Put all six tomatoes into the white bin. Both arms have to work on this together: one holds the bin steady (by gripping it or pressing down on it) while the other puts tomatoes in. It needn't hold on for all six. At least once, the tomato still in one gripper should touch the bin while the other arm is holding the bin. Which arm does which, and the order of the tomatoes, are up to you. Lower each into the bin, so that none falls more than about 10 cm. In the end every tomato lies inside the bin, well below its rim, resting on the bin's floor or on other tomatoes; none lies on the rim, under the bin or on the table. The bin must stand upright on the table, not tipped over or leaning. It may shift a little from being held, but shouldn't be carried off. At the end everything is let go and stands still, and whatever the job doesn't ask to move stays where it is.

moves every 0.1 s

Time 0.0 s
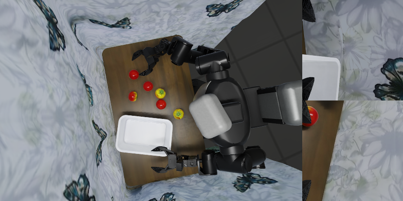C587 R469801318427559465456499590093e587792328 L494800181403524498498499600092e642777194

R499500499e500500501
R497502498e499499503
R494504494500498500500e497499507
R492506492e495498510
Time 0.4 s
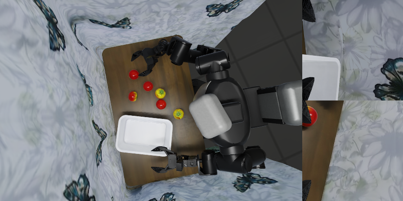C587 R467802317427559464455499589093e587792330 L494800181403524498498499600092e642777194

R490508490500498500500e494498513
R489511488500497499500e492497516
R489513487500497498500e490496518
R489514486500497498500e489495520
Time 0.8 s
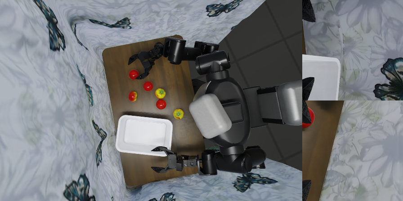C587 R463806312429560462452499588093e584790337 L494800181403524498498499600092e642777194

R490517485500498497500e489493522
R491519486500498496500e488492523
R494521488500499495500e487491523
R496522490501500495500e488489523
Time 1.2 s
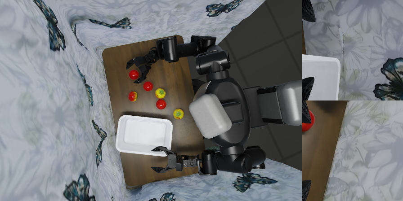C587 R460814306433563461451502587093e579787346 L494800181403524498498499600092e642777194

R499524492502500494500e487488524
R502525496502501493500e486487524
R505525500502502492500e486486523
R507525503503502491500e485485522
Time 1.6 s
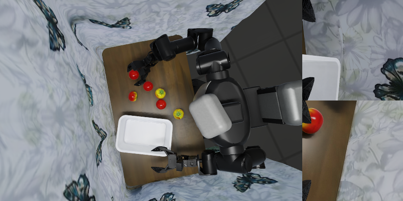C587 R461824305439571464454505588093e574781355 L494800181403524498498499600092e642777194

R508523507504503491500e484484521
R510522511505504491500e486484520
R512521514505504491500e487484518
R512519516505504491500e487484516
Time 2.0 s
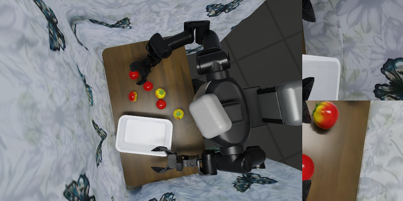C587 R465833309447580472460505591093e568775363 L494800181403524498498499600092e642777194

R512516518506504491500e488485514
R512513518506504492500e489486513
R511511517505504493500e491487511
R510509516504503494500e493488509
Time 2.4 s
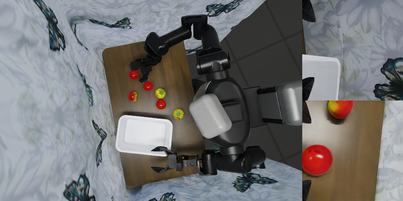C587 R470837316455587482465502594093e564769367 L494800181403524498498499600092e642777194

R508506514504503495500e494491507
R506504510503502496500e495493505
R504503505502501498500e497496503
R501502503e499498501
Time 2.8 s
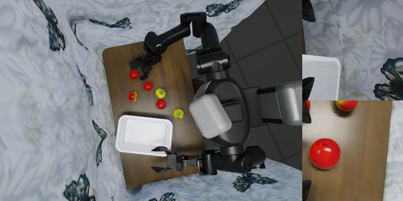C587 R472839320458590486468500595093e563767369 L494800181403524498498499600092e642777194

hold
hold
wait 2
R496510500 L505503501500501497500
R491519500 L510506502500501493500
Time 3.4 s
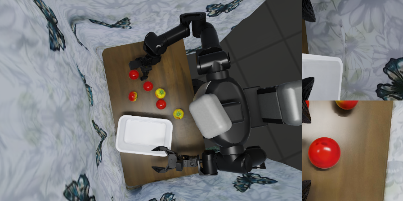C587 R471841320458590487468499595093e562767369 L495802181404528499498498600092e642777193

R487529498 L514507502499502489500e506491472
R484535495499500499500 L515506502498503487500e502492464
R487532494 L515508503497505484500
R488526494 L515508502498504483500
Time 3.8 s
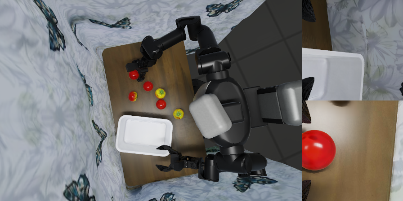C587 R465854319459590486468500595093e557771365 L503808183413549503502499600092e640777183

R491518495500500500494 L511506500497504484500e466523479
R494513496500500499494 L509508500497504483500e450531481
R497507497499500500495 L504509497497504485500
R499502498 L498506496498503489500
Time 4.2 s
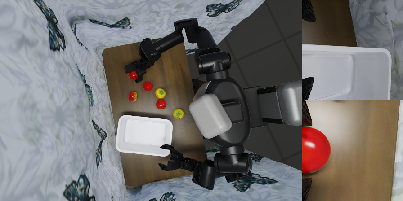C587 R463858318459590486468500595087e555772363 L508814185428569507509499600092e624787177

R501501499 L497512498499501493500
L497518493498500494500
L499519500500501496494e500492479
L498517500500500499494e509486476
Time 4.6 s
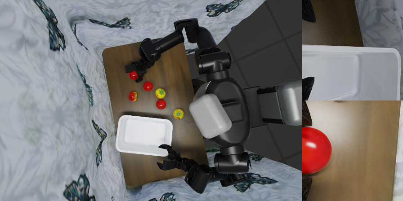C587 R463859318459590486468500595087e555772363 L506819184432573507509499600090e618787171

L502512500499500499487
L504507501500501498487
L501502500500500499489
L499501498500500500494
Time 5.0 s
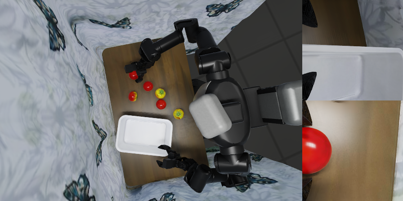C587 R463859318459590486468500595087e555772363 L507821184433574507509500600076e620785168

L499500500
hold
hold
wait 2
R500500500500500500494 L500501500500500500494
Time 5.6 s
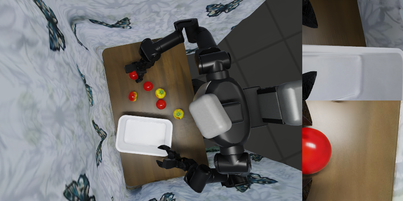C587 R463858318459590486468500595087e555772363 L507821184433574507509500600075e620785167

R500501500500500500494 L500502500499500499494
R500501500500500500487 L500502500499500499487
R500500500500500500487 L499499501500500501487e501496492
R501498500500500500487 L500499501501500501487e504492488
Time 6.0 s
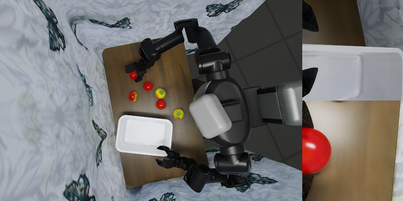C587 R463858318459590486468500595074e555773363 L506821185433574507509500600062e620785166

R501495500500500499487 L502502499500500499487
R502485496501500499487 L500501498499500499487
R500475492501500501487 L498498500500500501487e501490483
R498465479500500501494 L499499500500500501487e504485477
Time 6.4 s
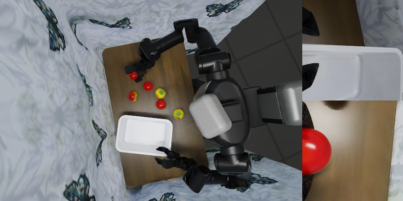C587 R464852316460591487468499595071e554773362 L506821184433574506509500600046e620783163

R499461471500500500494 L504504499500500498487
R494454458500499501494 L501501501501500499487
R493453453501499501504e467506480 L498498499500499501487e501487482
R492454447500498501500e460496484 L499499499500499501487e502484477
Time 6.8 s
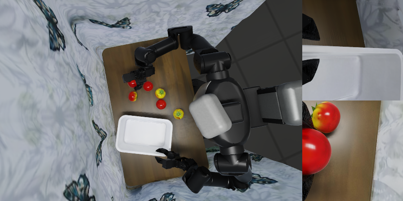C587 R464834299460591488468498595071e545777354 L506821184433574506509500600030e621780159

R495460450503498499500 L503503500500501499487
R495462446503498499500 L501501500500500499487
R495463443502497499500e451482481 L500499500500500500487
R495464443502497499500e443460492 L499499500500500501489e500490487
